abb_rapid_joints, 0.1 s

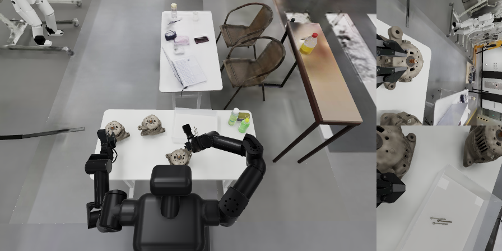R joints -82 -40 103 -102 -122 34 -46, 462 -87 147, 35 17 -92, 42 -91 0, 0. L joints 4 23 17 -117 34 53 13, 516 424 204, 86 17 -47, 19 -98 -1, 19. Camera -107 -46 1430, 49 -3 -87, -1 -100 3
T_ROB_R: MoveAbsJ [-82.3,-39.6,103.5,-101.8,-121.9,33.7,-45.9], vmax, fine, tool0;
T_ROB_R: g_MoveTo 0.0;
T_ROB_L: MoveAbsJ [3.5,23.0,16.8,-116.9,33.5,52.8,13.2], vmax, fine, tool0;
T_ROB_L: g_MoveTo 19.0;

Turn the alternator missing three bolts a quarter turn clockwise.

T_ROB_R: MoveAbsJ [-81.7,-43.5,103.9,-106.6,-125.6,33.6,-49.9], vmax, fine, tool0;
T_ROB_L: g_MoveTo 19.3;
